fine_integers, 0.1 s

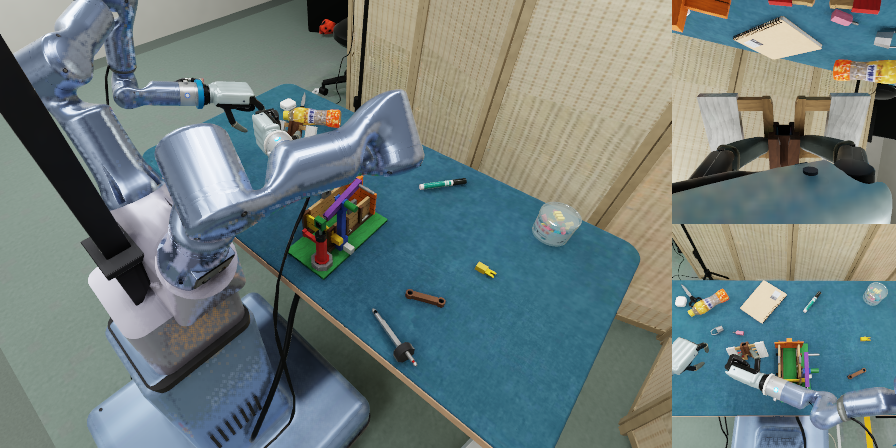R 389 117 232, 92 6 -39, -14 97 -19, 26, tips -6 72 133, -4 121 140, -12 86 85, -30 85 81, -49 91 78. L 382 278 186, 15 -33 -93, 92 -30 26, 35, tips -8 66 135, -6 124 142, 5 86 86, 23 87 81, 41 93 79. Camera -130 -521 780, 49 47 -73, 68 -73 0
38943,11731,23175,-2703,19528,-971,2568,-588,7238,13300,-417,12131,14004,-1211,8596,8510,-3006,8548,8061,-4916,9100,7792,38173,27788,18569,22795,15863,-850,3463,-808,6631,13498,-625,12391,14235,472,8598,8564,2260,8701,8102,4117,9344,7852

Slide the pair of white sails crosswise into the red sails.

38255,12743,21668,-3155,19412,-924,0,-583,7214,13307,-417,12125,14002,-1215,8595,8523,-3007,8548,8063,-4916,9100,7794,38199,27769,18592,22798,15865,-850,3865,-808,6667,13491,-623,12358,14226,472,8598,8564,2261,8701,8107,4117,9344,7853
